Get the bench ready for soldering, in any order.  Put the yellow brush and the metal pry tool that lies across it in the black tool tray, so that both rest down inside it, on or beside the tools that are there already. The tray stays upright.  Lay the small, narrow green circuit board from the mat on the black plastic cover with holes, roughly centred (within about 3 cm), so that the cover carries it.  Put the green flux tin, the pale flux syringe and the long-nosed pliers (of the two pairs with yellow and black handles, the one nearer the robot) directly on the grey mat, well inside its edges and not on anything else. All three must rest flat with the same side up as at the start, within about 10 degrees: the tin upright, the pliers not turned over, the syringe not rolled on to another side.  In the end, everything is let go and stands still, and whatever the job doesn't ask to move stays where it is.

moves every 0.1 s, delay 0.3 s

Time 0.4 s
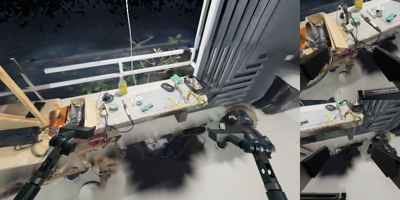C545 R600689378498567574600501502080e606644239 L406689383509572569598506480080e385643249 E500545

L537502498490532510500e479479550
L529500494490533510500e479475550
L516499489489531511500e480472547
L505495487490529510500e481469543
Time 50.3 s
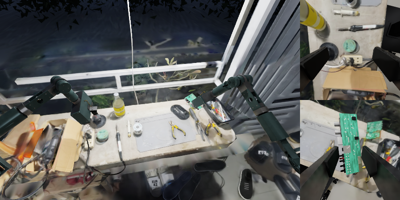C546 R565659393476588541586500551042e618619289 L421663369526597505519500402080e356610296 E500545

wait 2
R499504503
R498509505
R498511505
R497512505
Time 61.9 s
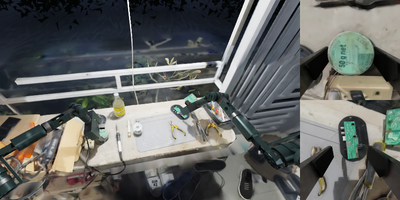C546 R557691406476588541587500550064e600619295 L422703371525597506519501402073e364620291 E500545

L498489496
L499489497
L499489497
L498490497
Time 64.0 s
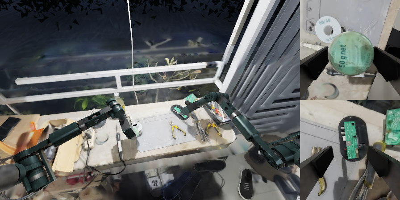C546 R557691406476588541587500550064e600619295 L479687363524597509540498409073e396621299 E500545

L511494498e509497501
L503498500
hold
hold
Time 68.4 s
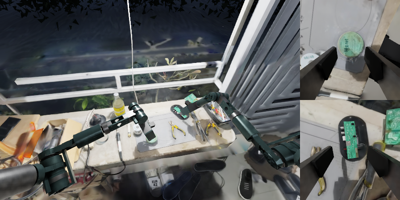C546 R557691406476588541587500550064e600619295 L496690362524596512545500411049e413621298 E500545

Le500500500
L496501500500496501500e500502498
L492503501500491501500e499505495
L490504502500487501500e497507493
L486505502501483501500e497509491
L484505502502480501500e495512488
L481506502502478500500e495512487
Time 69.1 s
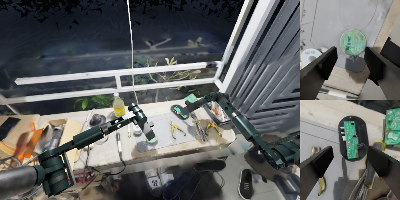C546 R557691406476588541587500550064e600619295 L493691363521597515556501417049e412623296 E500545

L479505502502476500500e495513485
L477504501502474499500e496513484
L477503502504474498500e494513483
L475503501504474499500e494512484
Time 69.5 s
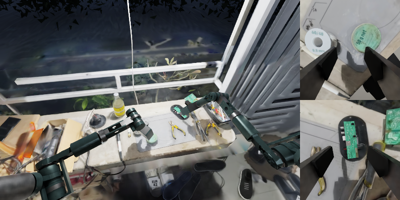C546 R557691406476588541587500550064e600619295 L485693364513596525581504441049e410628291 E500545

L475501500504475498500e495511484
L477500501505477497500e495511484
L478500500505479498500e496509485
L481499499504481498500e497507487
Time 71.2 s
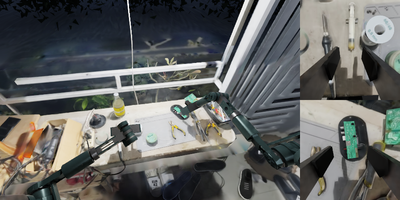C546 R557691406476588541587500550064e600619295 L464694366495591542599500513036e405638278 E500545

L500503502e494496508
L499502503
L500503503
L500503502
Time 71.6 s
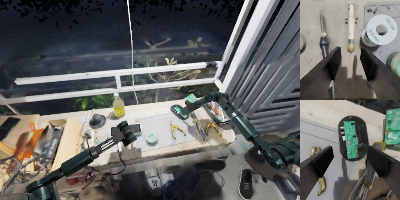C546 R557691406476588541587500550064e600619295 L463695367495591542599500513035e404637279 E500545

L500502501
L500502502
L500502503
L500503502
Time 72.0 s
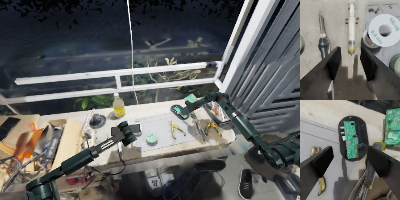C546 R557691406476588541587500550064e600619295 L463697368495591542599500513035e404636280 E500545

L500503502
L500503502e497497505
Le497497505
hold
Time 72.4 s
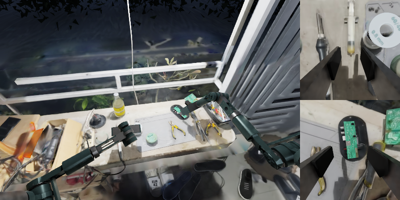C546 R557691406476588541587500550064e600619295 L463698369495591542599500512035e404636281 E500545

hold
hold
L499504503
L499509505
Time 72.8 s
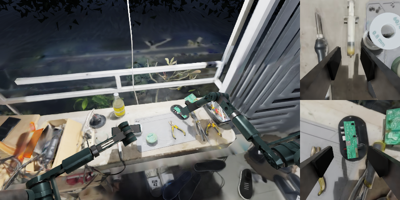C546 R557691406476588541587500550064e600619295 L463699369495591542599500513035e403635282 E500545

L499510505
L499510505
L499508505
L499506504
L500503501500500500480
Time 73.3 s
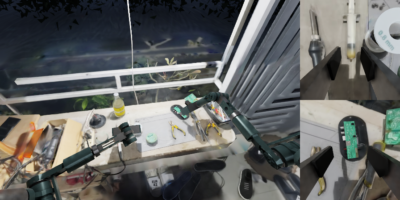C546 R557691406476588541587500550064e600619295 L463703371495591542599500512035e404635282 E500545

L500500500500500500480
L500499500500500500493
L500499500500500500494
L500499500500500500494
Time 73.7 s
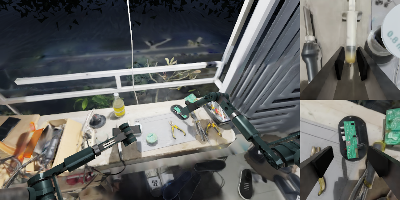C546 R557691406476588541587500550064e600619295 L463705372495591542599500512021e404635283 E500545

L500500500500500500504
L500495500
L500489500
L501488498
L501488496
L501489495
L501489495
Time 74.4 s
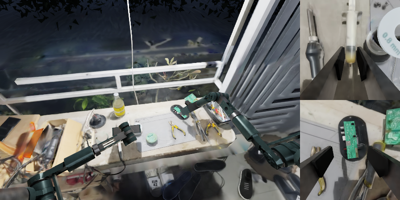C546 R557691406476588541587500550064e600619295 L463702372495591542599500513021e404635283 E500545

L501489494
L502489494
L501490494
L501489494
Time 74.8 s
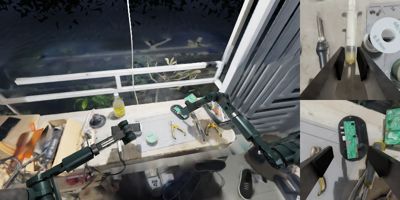C546 R557691406476588541587500550064e600619295 L463697370495591542599500513021e403635282 E500545

L501489494
L501489494
L501490495
L501490495
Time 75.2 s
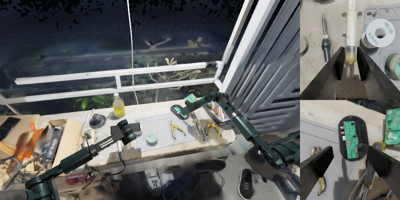C546 R557691406476588541587500550064e600619295 L463693367495591542599500513021e403636281 E500545

L501494497
hold
hold
hold
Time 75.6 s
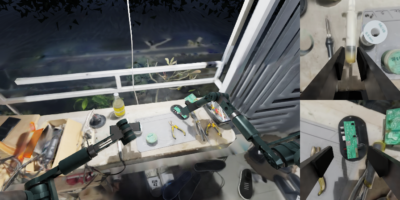C546 R557691406476588541587500550064e600619295 L463689365495591542599500513021e402636281 E500545

L502500501500502500500e500499501
L507501503499506500500e500497504
L512501505498511500500e500494509
L516502508498516501500e499491513
L520502510498520501500e499489516
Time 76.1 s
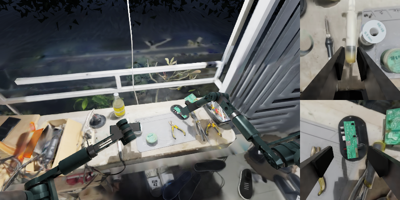C546 R557691406476588541587500550064e600619295 L465689365497591541600499509021e402635282 E500545

L521500511498522500500e499487518
L522499513499524500500e499486519
L522498513499524500500e500484520
L521496513500523500500e500483519
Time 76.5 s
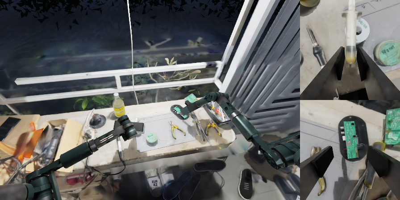C546 R557691406476588541587500550064e600619295 L474690369509592537598500479021e402631288 E500545

L519494514501522499500e499483518
L516493514502520498500e499484516
L513492513503517498500e499486514
L511493510502513499500e500487512
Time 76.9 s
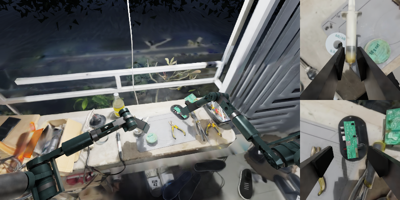C546 R557691406476588541587500550064e600619295 L484689374522592532583499445021e402625296 E500545

L507494508502509500500e501490509
L503495506502505500500e500494505
L501498503e500497502
hold
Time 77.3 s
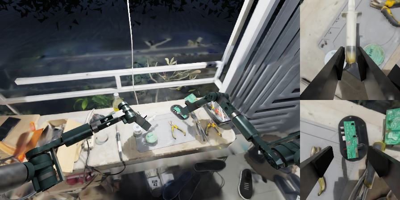C546 R557691406476588541587500550064e600619295 L489687378530591529570500429021e402620300 E500545

hold
hold
hold
L502504502
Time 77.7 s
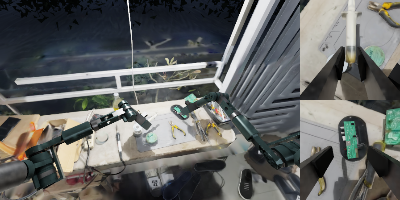C546 R557691406476588541587500550064e600619295 L489686379531590530569500427021e402619301 E500545

L504509503
L505511503
L505511504e514504494
L504511504e515503494
L505512503
L505511504499501499500
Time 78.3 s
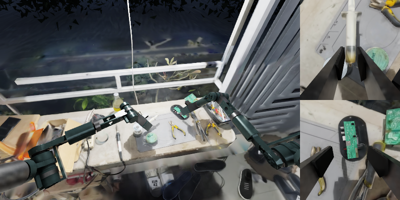C546 R557691406476588541587500550064e600619295 L491691381531590530568501427021e405619301 E500545

L505510504
L504511504
L504511504
L505510504
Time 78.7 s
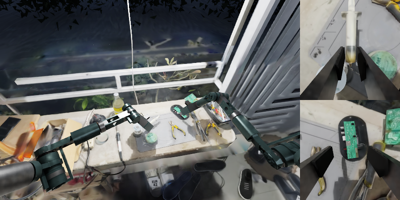C546 R557691406476588541587500550064e600619295 L493696382532590529568499427021e411619301 E500545

L505510504
L504509503
L502507501
L501503500500500500514
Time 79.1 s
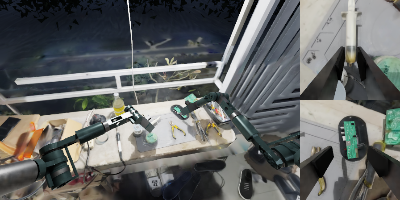C546 R557691406476588541587500550064e600619295 L495702384532590529568499427021e415617301 E500545

L501500500500500500514
L500499500500500500505
hold
hold
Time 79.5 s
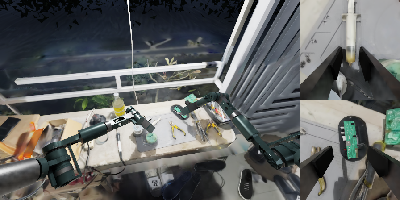C546 R557691406476588541587500550064e600619295 L496703384532590529568499427032e417616301 E500545

hold
L499495499
L497490497
L496488497
L495489496
L496488496500500500526
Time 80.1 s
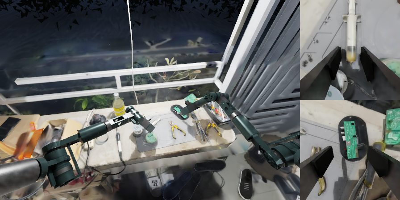C546 R557691406476588541587500550064e600619295 L495701384532590529568499427034e415616301 E500545

L496488496500500500526
L496488497500500500506
L496489497
L496489496
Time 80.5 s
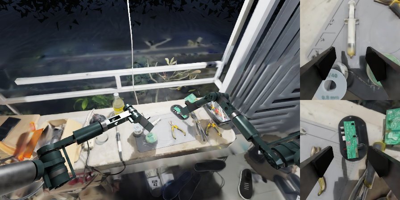C546 R557691406476588541587500550064e600619295 L493697383532590529568499427057e411618301 E500545

L496489496
L498493498
L499498500
hold
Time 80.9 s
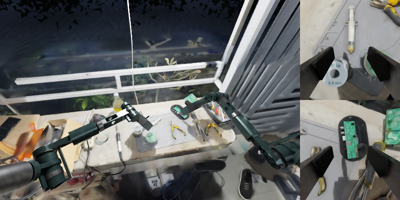C546 R557691406476588541587500550064e600619295 L491691381532590529568499427060e408620300 E500545

hold
hold
hold
hold
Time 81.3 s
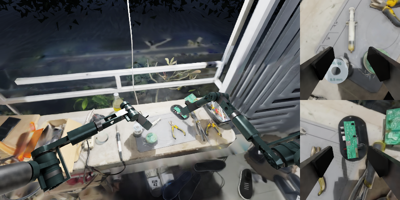C546 R557691406476588541587500550064e600619295 L491691381532590529568500427060e407620300 E500545

hold
hold
hold
hold
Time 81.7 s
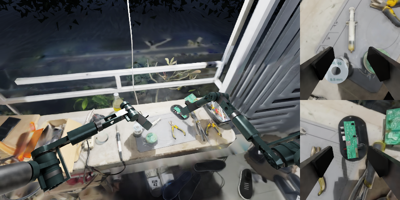C546 R557691406476588541587500550064e600619295 L491691381532590529568500427060e407620300 E500545

hold
hold
hold
hold
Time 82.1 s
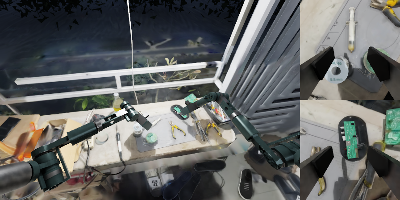C546 R557691406476588541587500550064e600619295 L491691381532590529568500427060e407620300 E500545

done
